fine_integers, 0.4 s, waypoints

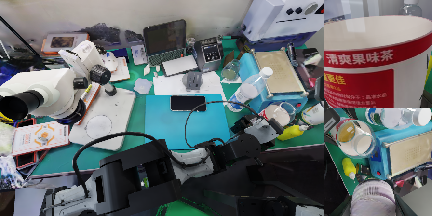R 239 -325 307, 39 -4 -92, 92 -5 39, 40. L 255 -289 111, 59 -80 -11, -80 -59 -1, 65. Camera 78 31 596, 42 2 -91, 4 -100 -1
23928,-32537,30713,20396,19354,3825,4001,25512,-28940,11107,17671,-9060,15857,6505

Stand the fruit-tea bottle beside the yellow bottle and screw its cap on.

23956,-32556,30690,20380,19371,3807,3012,24782,-31450,7507,16874,-9919,15048,2444
